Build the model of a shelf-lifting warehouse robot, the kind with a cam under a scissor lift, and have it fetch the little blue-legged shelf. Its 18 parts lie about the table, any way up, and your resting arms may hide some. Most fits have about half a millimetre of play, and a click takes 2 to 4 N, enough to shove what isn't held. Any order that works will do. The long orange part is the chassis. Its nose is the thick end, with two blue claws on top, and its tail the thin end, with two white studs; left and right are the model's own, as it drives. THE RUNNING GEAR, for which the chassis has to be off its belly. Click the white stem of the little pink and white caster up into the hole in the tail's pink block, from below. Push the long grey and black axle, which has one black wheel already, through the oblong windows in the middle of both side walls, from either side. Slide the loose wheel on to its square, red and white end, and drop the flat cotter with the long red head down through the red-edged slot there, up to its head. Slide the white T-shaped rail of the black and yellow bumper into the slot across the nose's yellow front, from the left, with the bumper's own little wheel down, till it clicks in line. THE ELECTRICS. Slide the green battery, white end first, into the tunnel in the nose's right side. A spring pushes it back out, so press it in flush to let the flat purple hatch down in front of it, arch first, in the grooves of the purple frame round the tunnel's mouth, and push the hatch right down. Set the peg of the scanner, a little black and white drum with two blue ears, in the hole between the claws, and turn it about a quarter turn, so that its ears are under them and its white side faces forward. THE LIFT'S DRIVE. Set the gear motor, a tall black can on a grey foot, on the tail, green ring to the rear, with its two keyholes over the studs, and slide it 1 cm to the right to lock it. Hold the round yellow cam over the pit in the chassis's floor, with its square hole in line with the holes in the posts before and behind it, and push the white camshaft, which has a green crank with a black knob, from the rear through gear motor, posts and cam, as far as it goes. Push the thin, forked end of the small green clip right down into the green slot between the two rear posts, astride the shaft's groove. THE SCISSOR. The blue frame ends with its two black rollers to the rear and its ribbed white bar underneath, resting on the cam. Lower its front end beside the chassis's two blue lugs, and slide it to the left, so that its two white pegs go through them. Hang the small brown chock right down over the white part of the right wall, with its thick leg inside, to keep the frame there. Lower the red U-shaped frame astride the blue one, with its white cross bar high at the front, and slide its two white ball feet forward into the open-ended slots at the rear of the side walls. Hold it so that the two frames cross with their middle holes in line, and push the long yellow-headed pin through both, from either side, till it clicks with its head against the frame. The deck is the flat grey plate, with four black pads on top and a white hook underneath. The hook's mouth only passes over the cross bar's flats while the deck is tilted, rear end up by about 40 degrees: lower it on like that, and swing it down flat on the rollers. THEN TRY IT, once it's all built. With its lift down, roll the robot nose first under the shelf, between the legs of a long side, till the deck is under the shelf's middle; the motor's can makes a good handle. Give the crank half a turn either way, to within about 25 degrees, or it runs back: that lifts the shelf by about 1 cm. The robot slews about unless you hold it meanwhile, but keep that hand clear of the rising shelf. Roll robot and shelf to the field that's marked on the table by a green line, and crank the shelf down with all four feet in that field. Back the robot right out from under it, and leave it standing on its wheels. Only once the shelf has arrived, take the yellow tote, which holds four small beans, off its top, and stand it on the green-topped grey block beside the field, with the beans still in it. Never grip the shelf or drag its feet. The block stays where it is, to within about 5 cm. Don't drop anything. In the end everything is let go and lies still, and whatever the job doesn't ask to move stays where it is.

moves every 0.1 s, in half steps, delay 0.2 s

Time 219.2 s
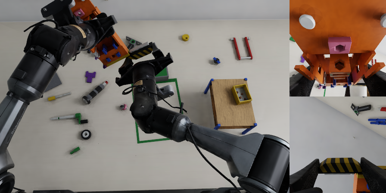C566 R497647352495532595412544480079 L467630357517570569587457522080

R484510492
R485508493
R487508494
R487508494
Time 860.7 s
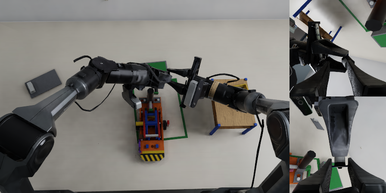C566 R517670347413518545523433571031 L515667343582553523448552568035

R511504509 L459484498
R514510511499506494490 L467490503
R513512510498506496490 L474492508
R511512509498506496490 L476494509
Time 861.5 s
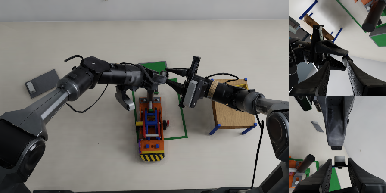C566 R516669346412516544523432570031 L511664341582553522448552568035

L494500501
hold
hold
hold
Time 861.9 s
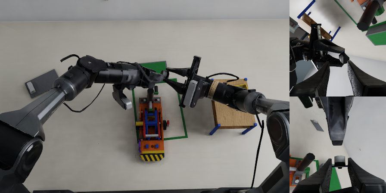C566 R516669347412517545523432570031 L509664341581553523447552567035

L512508503
L523514505
L528518508
L530520512
L528516515
L526514516
L524512515
L520510513
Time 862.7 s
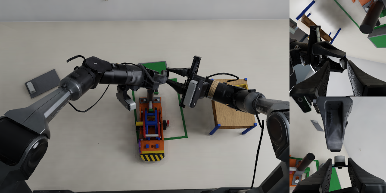C566 R516669347412517545523432570031 L512667342581554522447552567035

L520510513
L522510514
L518508513
L514506511
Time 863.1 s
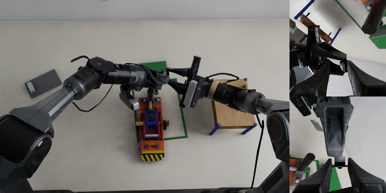C566 R516669347412517545523432570031 L514668342581554522447552567035

L512506507500498500466
L512506507500498500466
L514504504501500498480
R495496497 L515502498
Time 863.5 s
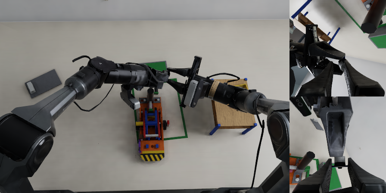C566 R517670347413518546523433570031 L514668344581554524446551567012

R493496496 L514502497
R493496496 L512502496
R491494495 L510502495
R491494495 L510500495
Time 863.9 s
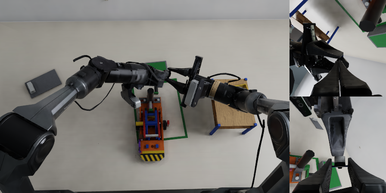C566 R518670348413518547524433570031 L515669345581554525446551567000

R491494495 L509500494
R491494495 L510500492
R491494495 L509500494
R491494495 L509500494
R491494495 L509500494
R491494495 L509500494
R491494495 L505500496500502500535
R491494495 L502500501500500500535
R491492495 L494496499500500500525
R493486493503496502490 L481494505500496500506
